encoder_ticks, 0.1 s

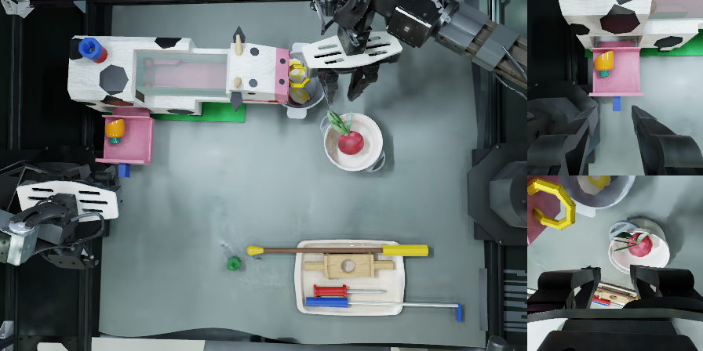R joints -37 19 -8 24 91 37, 167 -93 164, -44 7 -89, 20 -96 -18, 31. L joints -22 -39 47 22 91 70, 39 323 183, 41 0 -91, -5 -100 -2, 37. Camera 9 3 859, 3 5 -100, 0 -100 -5
1622,2267,1955,2317,3085,2472,31,1802,1602,2579,2298,3086,2841,37

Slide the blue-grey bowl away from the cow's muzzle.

1565,2310,1934,2343,3082,2491,31,1802,1602,2579,2298,3086,2841,37
